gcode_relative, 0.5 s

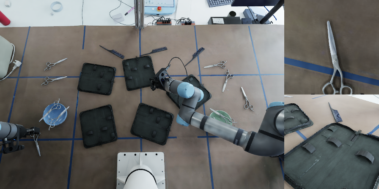R 558 -77 25, 48 52 -70, 73 -68 0, 0. L 235 621 40, 0 0 -100, -22 98 0, 72. Camera 149 1 1041, 29 -1 -96, -3 -100 1

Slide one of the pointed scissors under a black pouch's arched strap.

T1 G91 G1 X0.1 Y-0.6 Z-2.0 A0.0 B0.0 C0.0 S0.0
T2 G91 G1 X-1.0 Y0.7 Z-8.8 A0.0 B0.0 C0.0 S72.4
